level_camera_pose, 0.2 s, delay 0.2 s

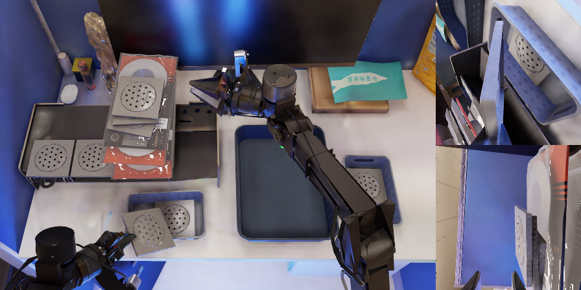R -50 692 552, -94 5 33, 8 99 8, 24. L -190 861 283, 56 55 62, -56 80 -21, 9. Camera 1005, 0 86 51, 100 0 0
R488673388406505533508599508024 L452715321556555562444580479009

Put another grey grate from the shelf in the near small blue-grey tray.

R488673388406505533508599509024 L458716330564560548436576490000
